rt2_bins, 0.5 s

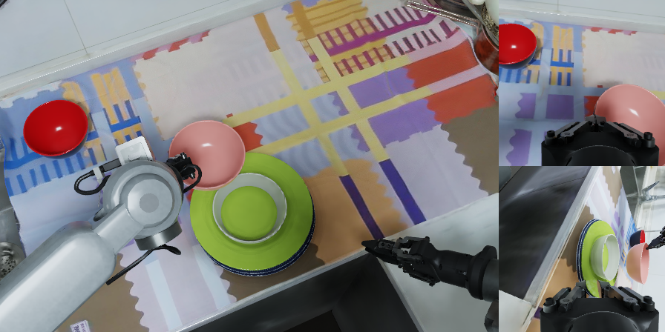R 308 -276 109, 65 54 -53, 41 34 85, 20. L 567 -24 130, 55 -18 -81, -4 -98 20, 2. Camera 132 12 1004, 39 -16 -90, -39 -92 0

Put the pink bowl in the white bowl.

0 128 128 128 128 128 128 198 78 102 121 128 129 107 255
